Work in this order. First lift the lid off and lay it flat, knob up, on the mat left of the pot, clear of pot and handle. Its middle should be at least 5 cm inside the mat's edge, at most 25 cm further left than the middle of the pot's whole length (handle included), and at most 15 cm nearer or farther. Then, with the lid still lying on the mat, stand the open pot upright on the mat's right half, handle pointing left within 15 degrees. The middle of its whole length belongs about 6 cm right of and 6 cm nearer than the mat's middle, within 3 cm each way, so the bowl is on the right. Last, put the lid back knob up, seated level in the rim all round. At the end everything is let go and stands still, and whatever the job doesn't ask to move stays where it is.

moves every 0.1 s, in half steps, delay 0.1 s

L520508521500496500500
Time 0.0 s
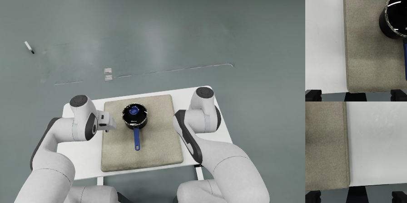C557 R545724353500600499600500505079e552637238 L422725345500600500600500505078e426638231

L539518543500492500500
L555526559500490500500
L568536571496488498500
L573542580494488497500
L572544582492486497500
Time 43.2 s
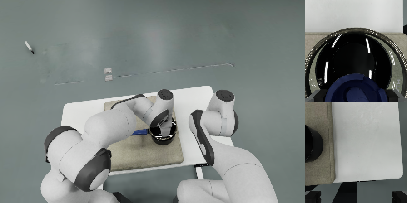C557 R564724349500600499600500505078e551639234 L506745364497600499510499401059e440635286

hold
L501516504
L503528504
L503538506
L507542509
L509544511502498498500
L510542513
L510534513
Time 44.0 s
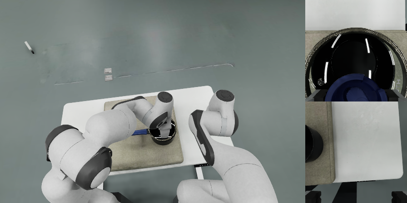C557 R564724349500600499600500505078e551639234 L505749364497600500509500400059e440636287

L509532511
L509530511
L509532511
L509530509
L509526509
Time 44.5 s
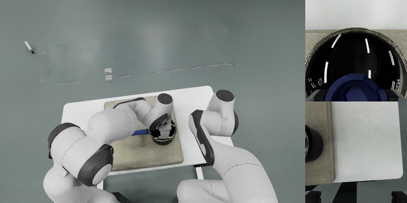C557 R564724349500600499600500505078e551639234 L506752364497600500510500400059e441637289

L509520509
L509518509
L509516511
L507514509
L507510507
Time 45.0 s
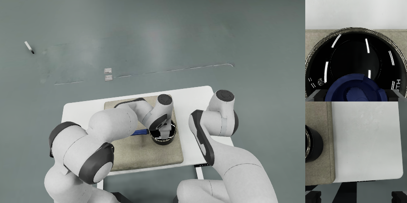C557 R564724349500600499600500505078e551639234 L506754365497600500510501401059e441637291

L507506505
L508504503
L508502503
L506500501
hold
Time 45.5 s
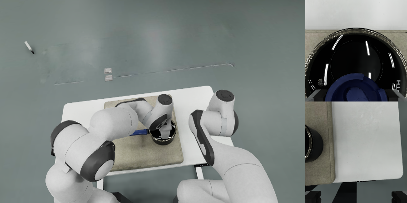C557 R564724349500600499600500505078e551639234 L506755365497600500510500401059e441638292

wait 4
L502500498
L504500499
L504500499500500496500
L502500500501500492500
L500500500501500492500
L496500498499500494500
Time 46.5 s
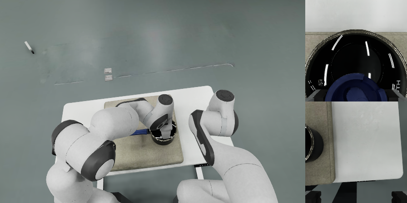C557 R564724349500600499600500505078e551639234 L507755366498600501510501401059e442638293

L496500498499500494500
L495500495499500494500
L495500495499500494500
L495500495
L495498495
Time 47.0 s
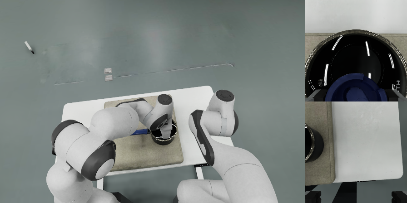C557 R564724349500600499600500505078e551639234 L508755366500600500511500401059e442638293

L493498495
L493498495
L495498495
L495498495
L495498495
